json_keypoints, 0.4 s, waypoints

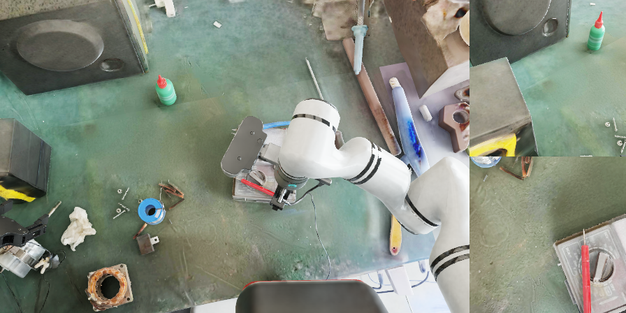R 287 -37 82, -3 1 -100, 89 -45 -3, 25. L 246 415 169, 54 -22 -81, -39 -92 -1, 64. Camera 120 59 912, 28 -1 -96, -3 -100 0
{"right": {"points": [290.8, -38.6, 202.2, 267.6, -27.2, 82.9, 307.3, -47.4, 81.5]}, "left": {"points": [180.8, 441.9, 266.3, 229.4, 376.5, 168.7, 262.2, 454.0, 169.3]}}

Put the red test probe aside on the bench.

{"right": {"points": [303.9, -19.3, 179.5, 279.5, -7.7, 60.6, 318.2, -27.2, 58.7]}}
